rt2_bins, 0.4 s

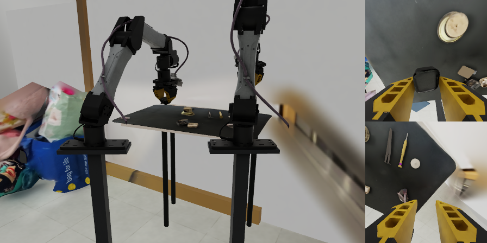R 323 -321 162, 22 -7 -97, 23 -97 12, 33. L 414 33 81, 8 -3 -100, -60 -80 -2, 41. Camera -806 -43 312, 96 0 -27, 0 -100 0

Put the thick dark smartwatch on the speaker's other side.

0 128 128 128 128 128 128 163 135 134 108 131 136 143 156
